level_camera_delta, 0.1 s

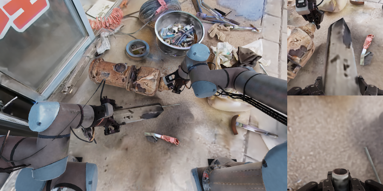R 171 697 359, -11 99 2, -24 -1 -97, 27. L -104 583 165, 52 83 23, 20 14 -97, 69. Camera 757, -1 91 41, 100 1 0

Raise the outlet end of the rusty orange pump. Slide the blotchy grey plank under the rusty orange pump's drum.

R500500500500500500473 L508495491501495496460
